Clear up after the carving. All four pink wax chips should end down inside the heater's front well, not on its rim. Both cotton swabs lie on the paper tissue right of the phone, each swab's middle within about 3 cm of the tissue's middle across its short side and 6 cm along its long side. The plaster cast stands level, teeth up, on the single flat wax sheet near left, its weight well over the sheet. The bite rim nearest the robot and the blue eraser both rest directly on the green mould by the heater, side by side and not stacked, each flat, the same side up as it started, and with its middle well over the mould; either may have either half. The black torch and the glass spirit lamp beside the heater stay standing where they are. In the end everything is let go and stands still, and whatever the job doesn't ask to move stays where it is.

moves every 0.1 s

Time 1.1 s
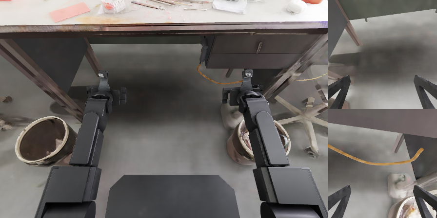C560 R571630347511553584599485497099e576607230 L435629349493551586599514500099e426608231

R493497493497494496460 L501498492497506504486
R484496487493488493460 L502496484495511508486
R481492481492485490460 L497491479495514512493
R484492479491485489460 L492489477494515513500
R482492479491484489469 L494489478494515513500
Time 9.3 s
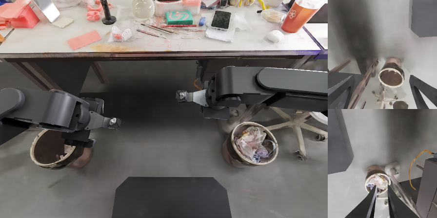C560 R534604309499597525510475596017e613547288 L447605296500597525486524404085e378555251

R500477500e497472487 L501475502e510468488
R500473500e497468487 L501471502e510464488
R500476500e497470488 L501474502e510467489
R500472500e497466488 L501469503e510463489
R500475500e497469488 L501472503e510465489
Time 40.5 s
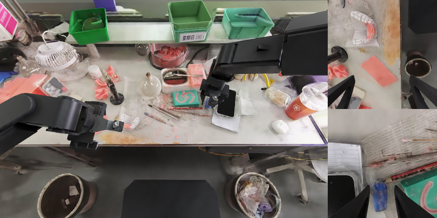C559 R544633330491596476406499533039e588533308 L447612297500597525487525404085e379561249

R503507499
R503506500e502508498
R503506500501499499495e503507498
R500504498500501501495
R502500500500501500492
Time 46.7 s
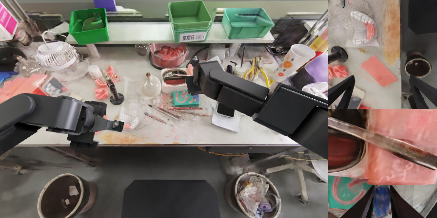C559 R532630345497597525599499517024e592574288 L447612297500597525487525404085e379561249

R490501502
R490499501499498501514
R491498500499499501511e496495506
R491497500500499501506
R492495502
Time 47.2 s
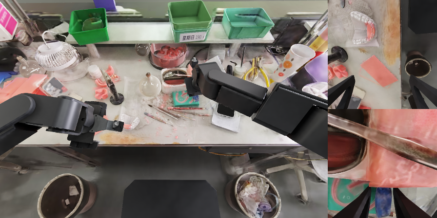C559 R531631345496597524599499517034e592573289 L447612297500597525487525404085e379561249

R492495502
R493496503
R494496502
R498497502
hold
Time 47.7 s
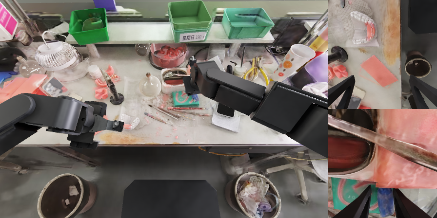C559 R529630345496597525598500518034e591573290 L447612297500597525487525404085e379561249

hold
hold
R500492500
R500484500
R498480497500497500500
R498482494499494499500
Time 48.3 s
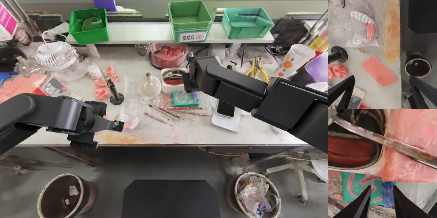C559 R527625344494597524598501521034e591570291 L447612297500597525487525404085e379561249

R497490482498491498495
R498494474497488497495e512484505
R496498466497487497492e511485505
R495496467498487496492
R495498471498490498493
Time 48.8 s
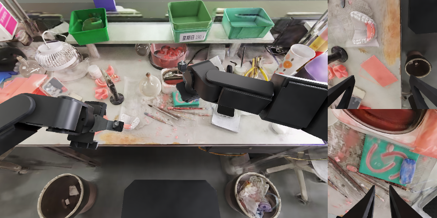C559 R521623330494598516592500540021e593565294 L447612297500597525487525404085e379561249

R494501470498489498500
R495501468497487497500e501488506
R496502470497488497500e500485509
R496498473498487496500
R494499471497487497500
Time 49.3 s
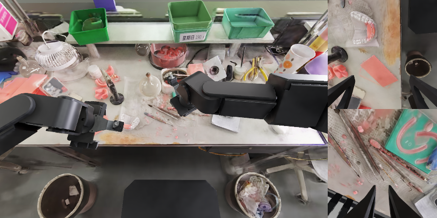C559 R517624316495599509582498558020e591562297 L447612297500597525487525404085e379561249

R493501469496488498500
R491501469497489498500e490490510
R488501467497488498500e485488513
R487499473498488498500
R488502477498489500500
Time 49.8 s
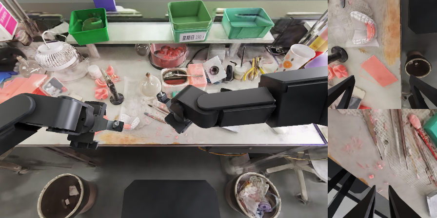C559 R513625302498600503569499572020e586559301 L447612297500597525487525404085e379561249

R493506479497490499500
R495505485498492499500e488490509
R496508491499496500500e489490508
R499508499
R499510499
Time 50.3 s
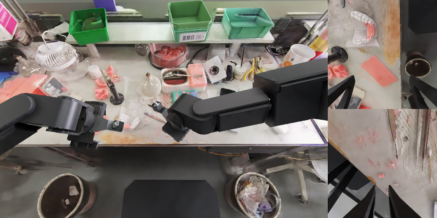C559 R511628298499600501563500578020e583556303 L447612297500597525487525404085e379561249

R500508498
R500509496
R499511495e495501501
R500513494e494502501
R500511496
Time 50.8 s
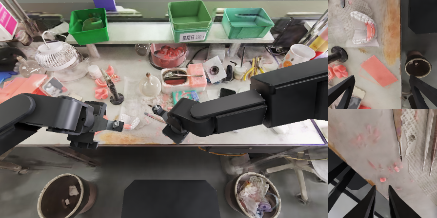C559 R511632297499600500562500578020e581557303 L447612297500597525487525404085e379561249

R500508500
R500506499
R499504498
R499504497
R499504496
R499503496
R499503496
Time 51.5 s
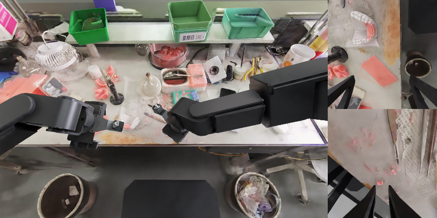C559 R511633298499600501563500578020e581557303 L447612297500597525487525404085e379561249

R499503496
R500503497
hold
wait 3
R499501500
R498501501
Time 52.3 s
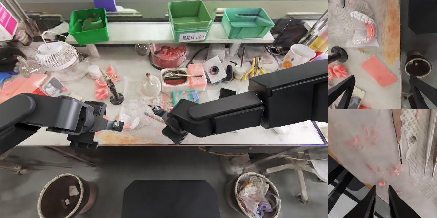C559 R511634297499600500563500578020e581558303 L447612297500597525487525404085e379561249

R499502501
R499503501
R500503501
R500503500
hold
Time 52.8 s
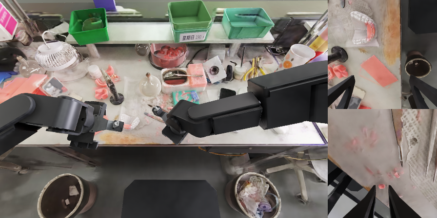C559 R511635297499600500563500578020e580559303 L447612297500597525487525404085e379561249

hold
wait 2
R500501501
R500502501
R500503500
R500504499
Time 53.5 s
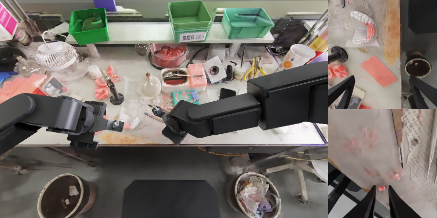C559 R511636297499600500563500578020e580559303 L447612297500597525487525404085e379561249

R500502499500500500495
R500501500500500500495
R500501500500500500492
R501501501500500500494
R502500501500501500495
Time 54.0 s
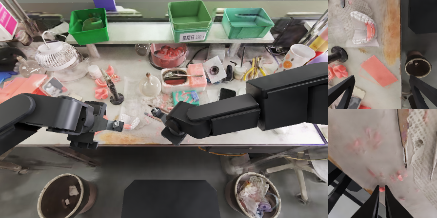C559 R510636297499600500562501578009e580559302 L447612297500597525487525404085e379561249

R503501502500501499495
R502501501500501499495
R502500502500501500495
R502500502500501500506
R502501501
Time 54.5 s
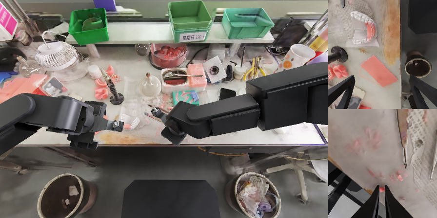C559 R510636297499600500562501578008e580559302 L447612297500597525487525404085e379561249

hold
hold
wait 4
R501491502
R501482502
R500472509
